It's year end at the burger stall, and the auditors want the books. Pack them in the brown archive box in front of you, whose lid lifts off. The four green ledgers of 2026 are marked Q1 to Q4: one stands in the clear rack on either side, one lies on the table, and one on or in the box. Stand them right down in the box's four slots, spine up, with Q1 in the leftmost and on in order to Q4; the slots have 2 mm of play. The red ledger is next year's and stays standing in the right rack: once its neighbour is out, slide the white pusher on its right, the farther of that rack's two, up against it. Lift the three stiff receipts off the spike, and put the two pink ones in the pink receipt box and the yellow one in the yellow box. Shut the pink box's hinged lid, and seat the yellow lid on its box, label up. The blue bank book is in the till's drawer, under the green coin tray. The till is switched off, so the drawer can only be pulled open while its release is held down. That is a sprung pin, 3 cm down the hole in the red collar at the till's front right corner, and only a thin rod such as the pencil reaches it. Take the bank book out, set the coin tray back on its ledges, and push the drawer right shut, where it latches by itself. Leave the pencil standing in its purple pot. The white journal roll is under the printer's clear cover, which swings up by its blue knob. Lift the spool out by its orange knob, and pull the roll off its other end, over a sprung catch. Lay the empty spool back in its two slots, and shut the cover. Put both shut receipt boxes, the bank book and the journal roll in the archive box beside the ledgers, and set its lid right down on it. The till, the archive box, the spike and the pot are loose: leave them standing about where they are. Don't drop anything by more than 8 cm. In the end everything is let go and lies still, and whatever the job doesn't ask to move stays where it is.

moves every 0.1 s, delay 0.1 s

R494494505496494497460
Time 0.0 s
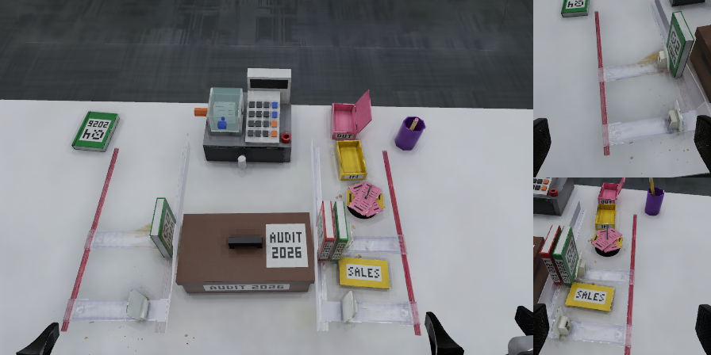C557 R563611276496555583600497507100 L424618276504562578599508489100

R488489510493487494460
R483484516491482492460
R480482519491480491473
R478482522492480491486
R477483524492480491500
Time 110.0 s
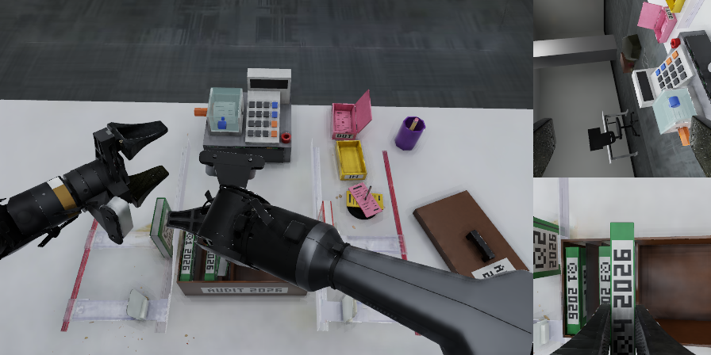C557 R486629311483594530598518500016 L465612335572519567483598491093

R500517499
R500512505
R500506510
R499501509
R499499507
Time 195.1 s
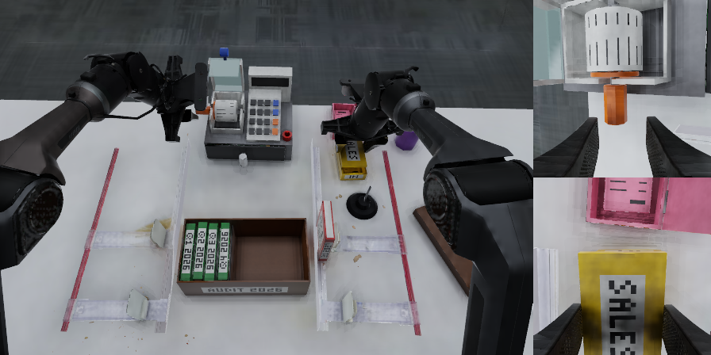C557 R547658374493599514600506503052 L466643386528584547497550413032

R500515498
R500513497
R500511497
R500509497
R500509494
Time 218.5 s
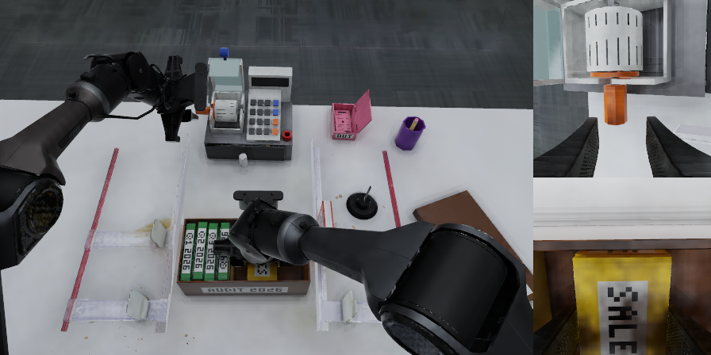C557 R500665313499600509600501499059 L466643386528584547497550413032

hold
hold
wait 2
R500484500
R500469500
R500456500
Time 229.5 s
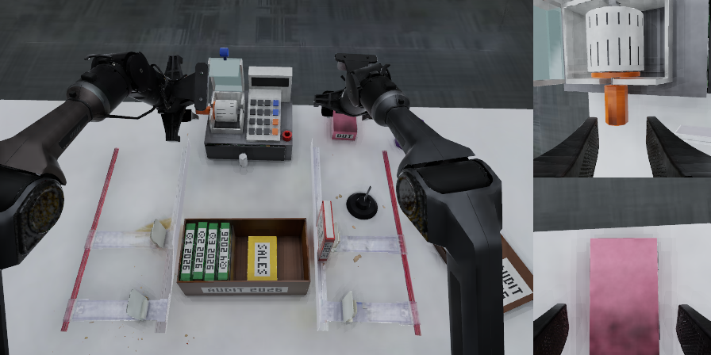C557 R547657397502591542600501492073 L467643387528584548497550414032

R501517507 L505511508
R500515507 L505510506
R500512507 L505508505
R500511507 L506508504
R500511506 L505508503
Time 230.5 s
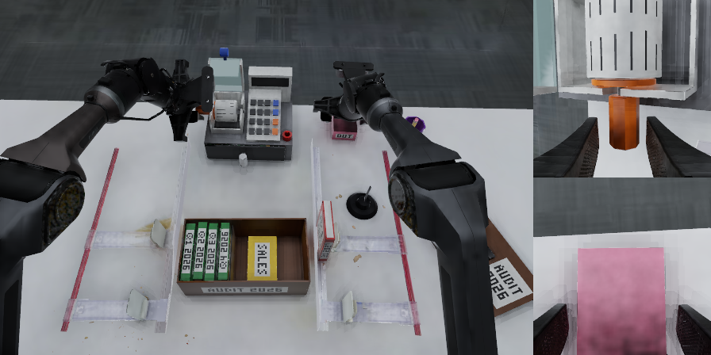C557 R548665400502591541600501492073 L468650392527584548498550413032

R500506502 L504502500
R500504502 L504501499
R500504502 L503501499
R499504502 L503501499500501500477
R499504502 L503501499500501500477
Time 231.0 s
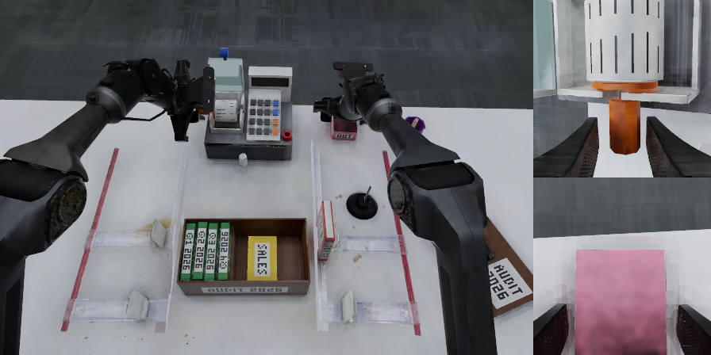C557 R548665400502591541600501492073 L468651392527584548498550413027

R499504501 L503501499500500500489
R499502501 L503501499500500500491
L503501499500500500491
L502501500500500500491
R500500500500500500471 L502501500
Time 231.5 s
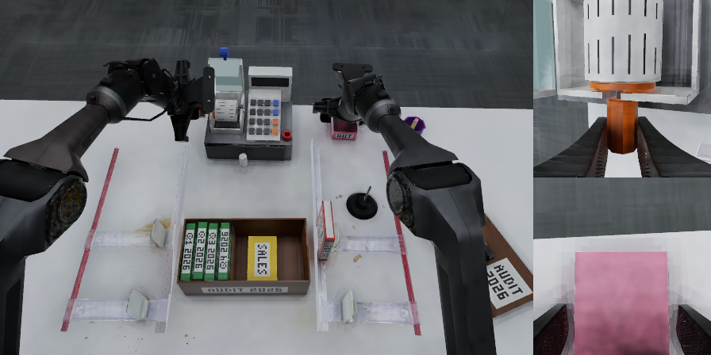C557 R548666401502591542600501492073 L468651392527584548498550413019

R500500499499500500471 L502500500
R500501499499500500483 L502500500
R500501499499500500491 L502500500
R500501499499500500491
R500501499499500500491
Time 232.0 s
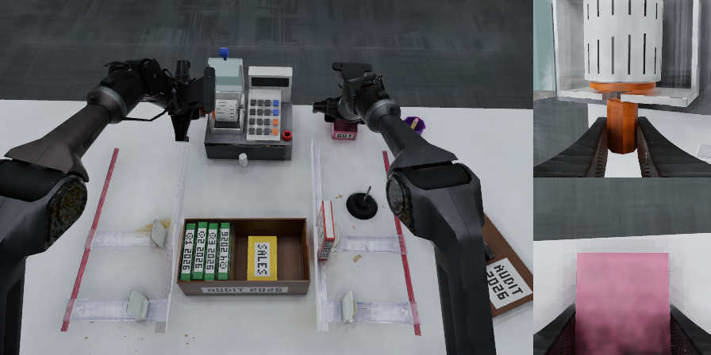C557 R548666401502591542600501493054 L468651392527584548498550413019

hold
hold
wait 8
R500489499 L500492499
R500477498 L500485499
R500467499 L500477498
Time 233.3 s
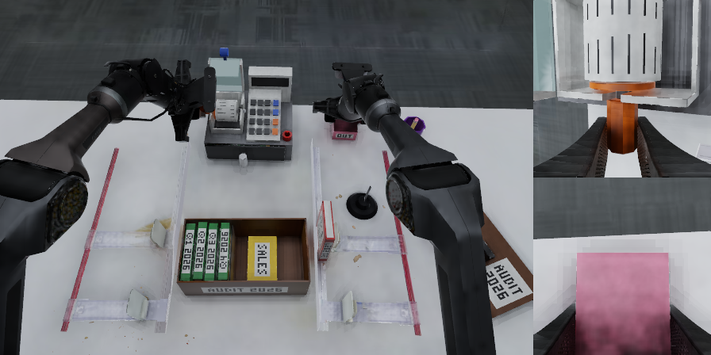C557 R548666401502592540600501493054 L468651392527584547498550413019

R500458501 L500470496
R496449498504500501490 L499466488
R493445492504500501490 L499463479
R486455481504499501490 L499469481
R481467471503499501490 L499479489
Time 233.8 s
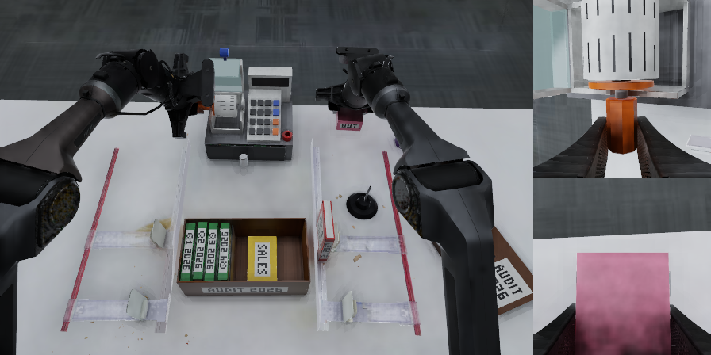C557 R548651397503592539600500493054 L469643388527584546498549413019

R475477466503499501490 L496487497
R480482479504499500490 L494490499
R481480481505499500490 L493490500
R481479477506499501490 L493490500
R479477471505499501490 L494491501
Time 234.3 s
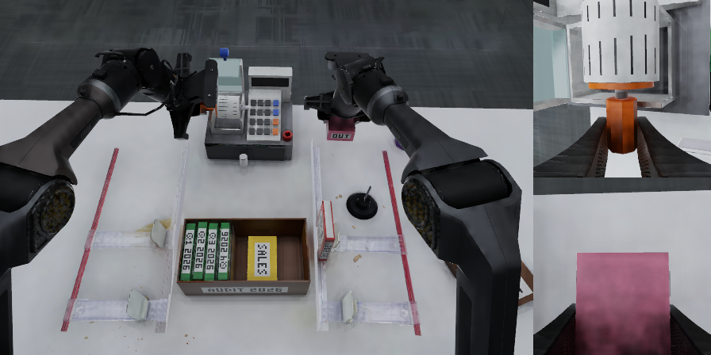C557 R540648385502593536600500494054 L471642387528584546497549413019

R484480481505499501490 L494493501
R481480480505499501490 L494497501
R480480476505499501490 L496499501
R478480470505499501490 L498500500
R482482480505499501490
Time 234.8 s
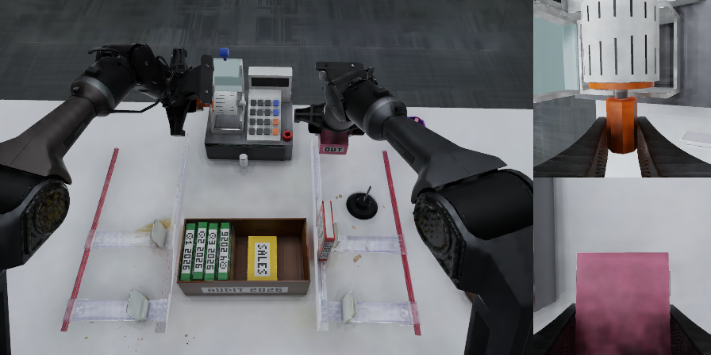C557 R534643372503593536600500494054 L469639387528584547498550413019

R481482479505498501490
R480481476505498502490
R478480469505499502490
R482483479505499502490
R481483478504499501490
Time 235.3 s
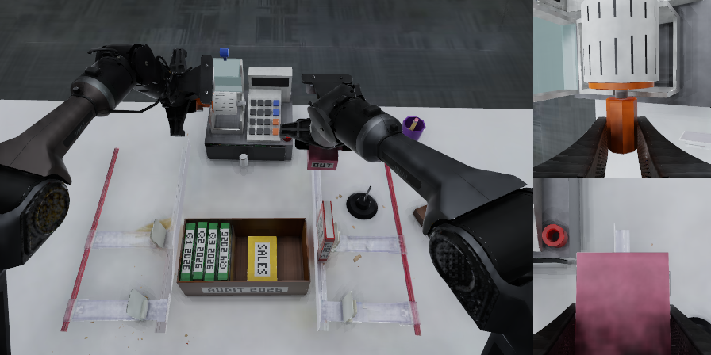C557 R526639359502593537600500495054 L469639387527584547498550413019

R480484474504498501490
R479483468503499501490
R484486476503499501490
R484489474
R483491470
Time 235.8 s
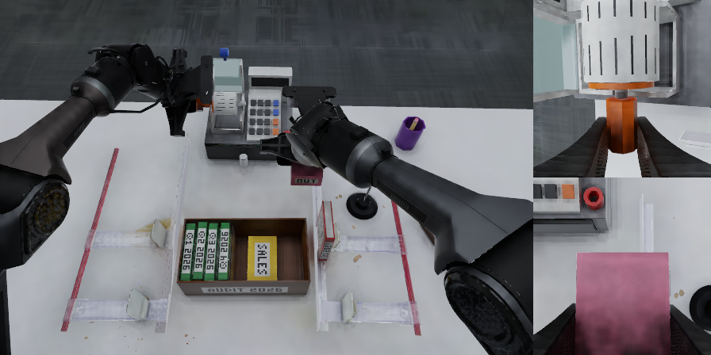C557 R519635350501592539600501497054 L469639387527584547498550413019

R482492465502499500490
R485492474
R485496474
R484499471
R482501465
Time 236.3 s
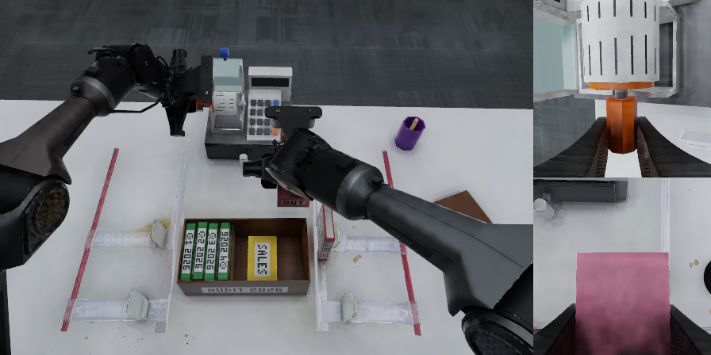C557 R512634338501592539600500498054 L469639387527584547498550413019

R486499474
R486503475502499501490
R485506474
R485509472
R485506477
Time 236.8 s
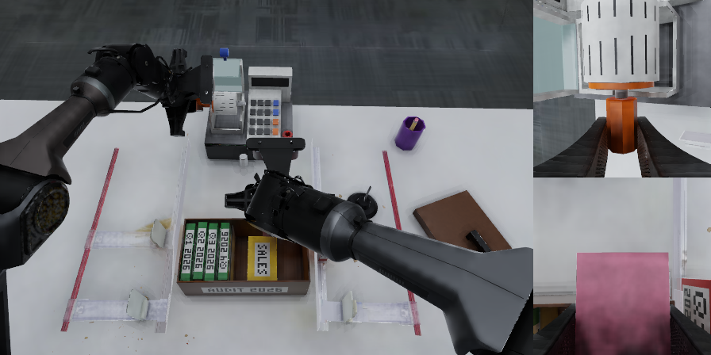C557 R506638325502592539600499499054 L469639387527584547498550413019

R488505481502499502490
R489505485502499502490
R490505487502499502490
R490504490502499502490
R491503491502498502490
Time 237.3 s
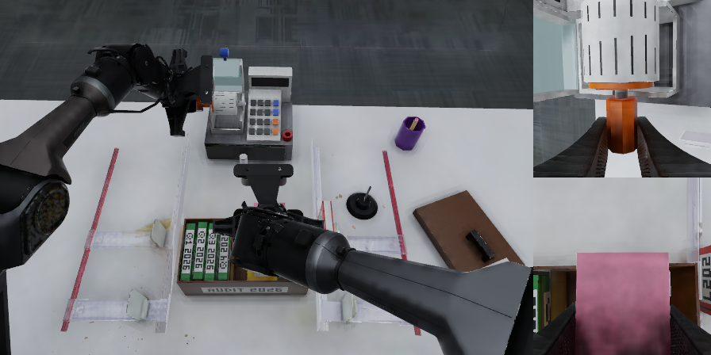C557 R502641317502592539600499498054 L469639387527584547498550413019

R492504493502498502490
R493504493
R493504494
R493504494
R494504495
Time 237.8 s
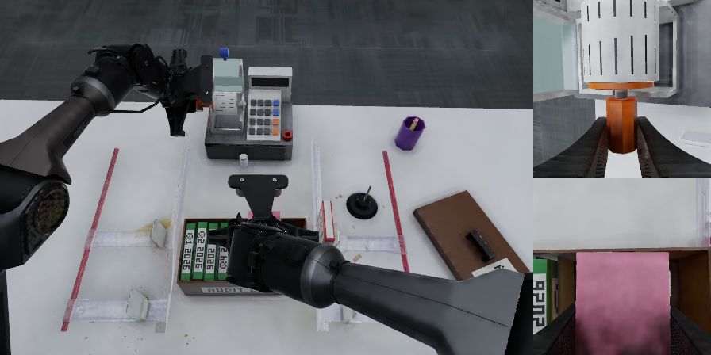C557 R500643314501592540600500499054 L469639387527584547498550413019

R495503497
R497502499
R497501500
R497501500
R497501500
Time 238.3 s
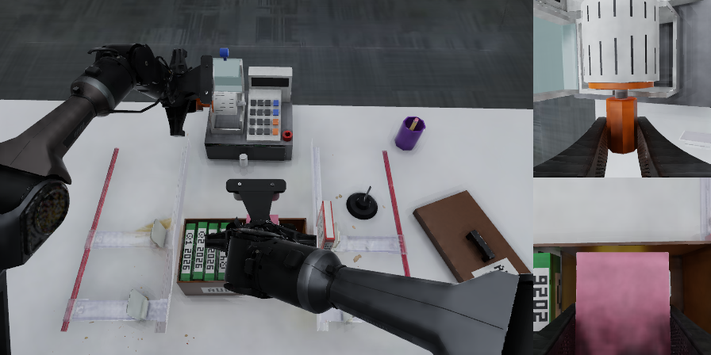C557 R500643313500592540600500499054 L469639387527584547498550413019

R498501500
hold
hold
hold
hold
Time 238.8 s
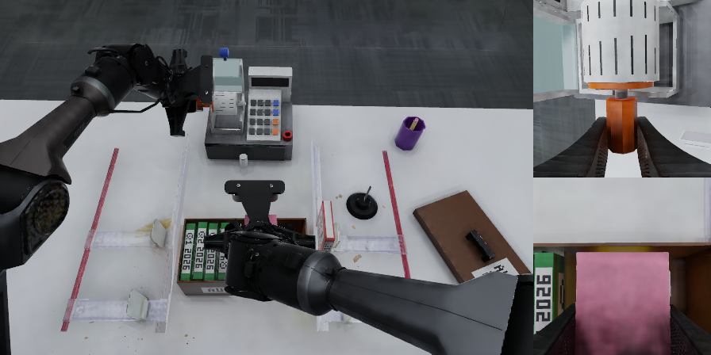C557 R499643313499591541600501500054 L469639387527584547498550413019

R499501500 L498492496507502501490
R498502501 L497483491514504503490
R498502501 L495478489521506505490
L495475490524506506490
L495480490525506507490
L495485490524505508490
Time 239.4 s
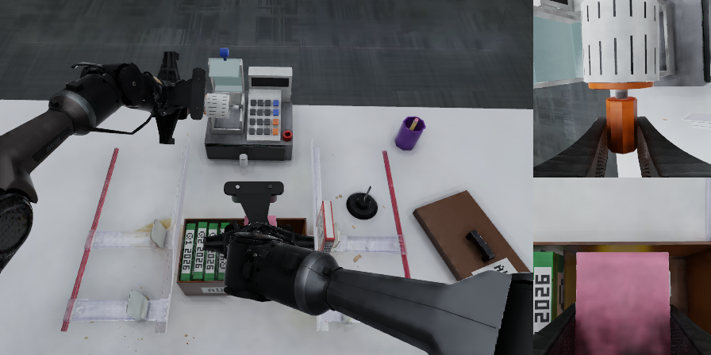C557 R499644313500591541600500500054 L466633381526573563489567426019

R499508501 L494491491524505509490
R499517501 L495494491524505509490
R500524500 L499497491524506509490
R501527499 L503498491524507508490
R501525500 L510500490523510506490
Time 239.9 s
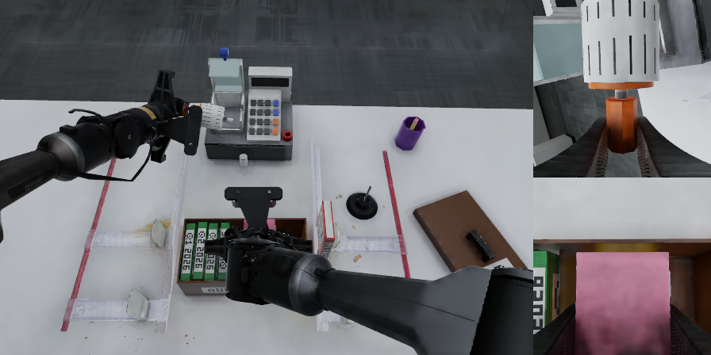C557 R499651314499591541600501500054 L464633375523555580476583450019

R500523500 L515501488523512505490
R500517500 L523503485521514502490
R501512500 L529505483520516500490
R501506499 L534508479518517498490
R502503499 L536511475515518496490
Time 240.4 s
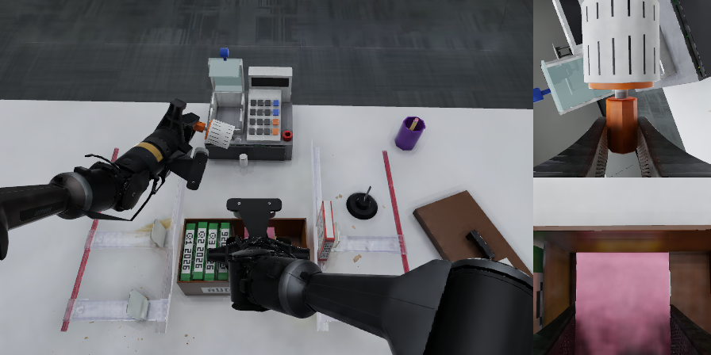C557 R498657314499591541600502500054 L470635369535536586466591476019

R502502499 L527508481510514496490
R502501499 L516503490506508497490
R502501499 L508500497503503498490
R503501499499500499514 L504500500
R502501499499500499508 L503501500
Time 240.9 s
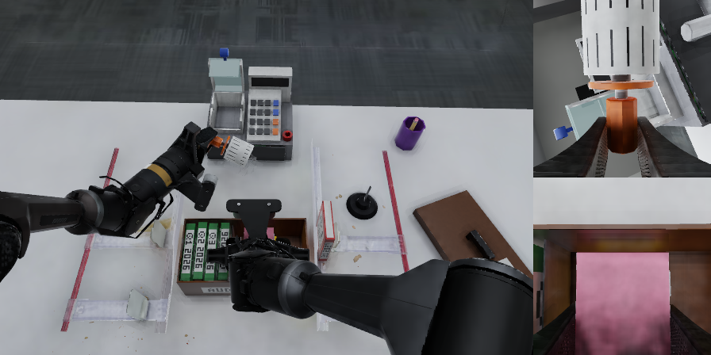C557 R498657314499591541600502500056 L478637363548526584466593490019

L502501500
L502502500
L501502500
hold
hold
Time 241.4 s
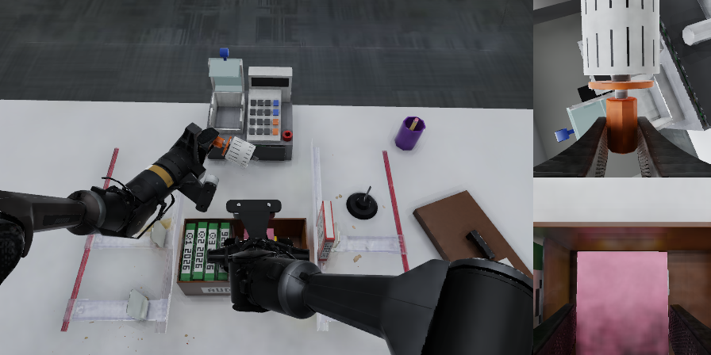C557 R498658313499591541600501501061 L478638363549525584466594491019

hold
hold
R501485501
R501470501
R500470501
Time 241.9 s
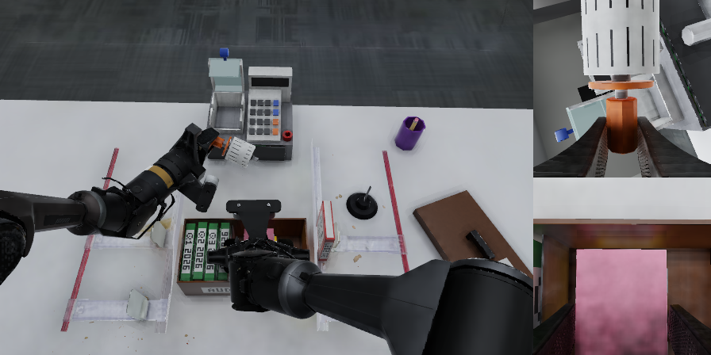C557 R498655313499592540600500501061 L478638363548525584466594491019

R500463501
R501460501
R501466501
R502464505501496501500
R502461509502492500500
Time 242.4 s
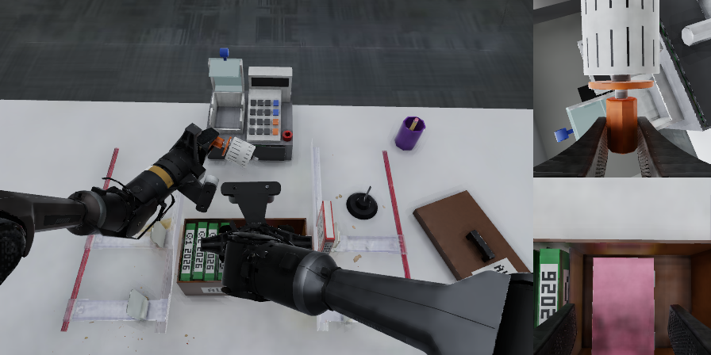C557 R498643313499592540600501502061 L478638363548525584466594491019

R502468516502485500504
R503478521502480500500
R503488523502476500500
R500490524503474501500
R499491524503474502500
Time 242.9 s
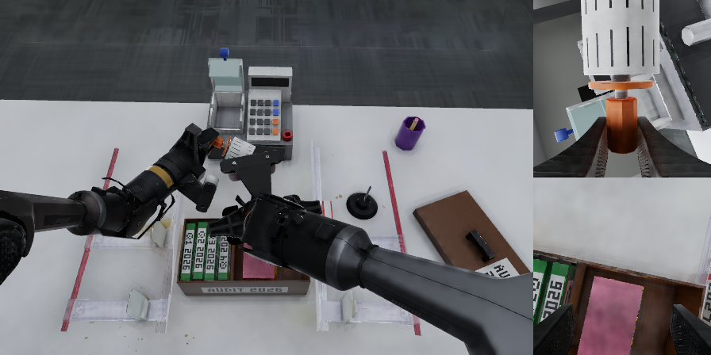C557 R500635320490592538596499528065 L478638363548525584466594491019

R499492524503474502500
R499492524503474502500
R498491525503473502500
R496489528504473502500
R495490530504474502500
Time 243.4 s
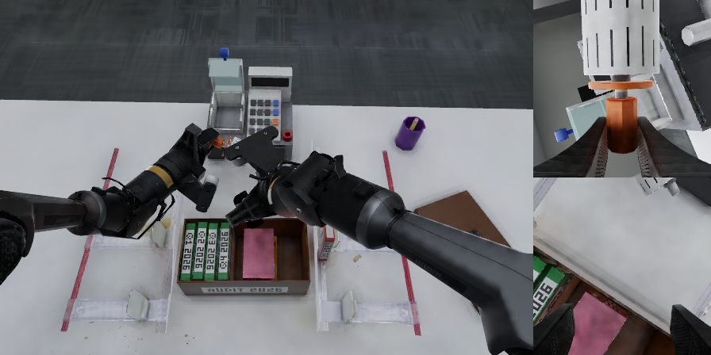C557 R501634327477592532581500558065 L478638363548525584466594491019

R493492533504474502500
R492493534503474501500
R490494535502475500500
R490494533502478500500
R491495527501482500500
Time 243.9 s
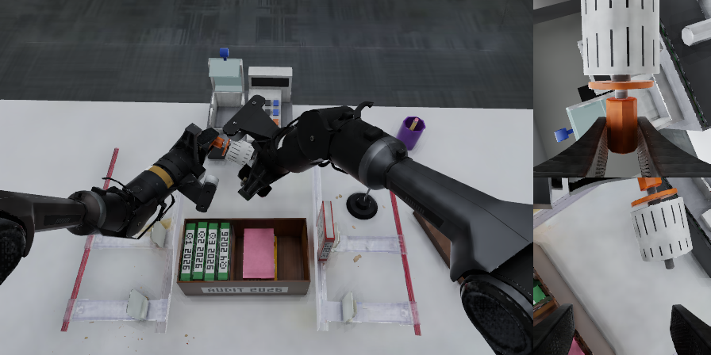C557 R497632341465590524555499583065 L478638363548525584466594491019

R493496522501486500500
R493496519500490500500
R494497516500492501500
R495497514500494501500
R497497512501495501500
